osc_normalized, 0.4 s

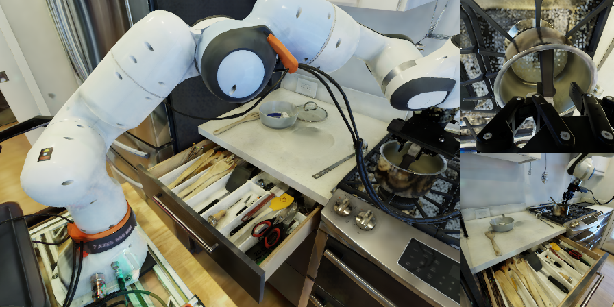R 738 -369 177, 34 11 -93, -6 99 9, 42. Camera -50 -505 637, 52 62 -59, 75 -66 -2

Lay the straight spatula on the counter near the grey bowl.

[0.101, 0.021, -0.278, -0.002, -0.031, 0.012, 0.04]
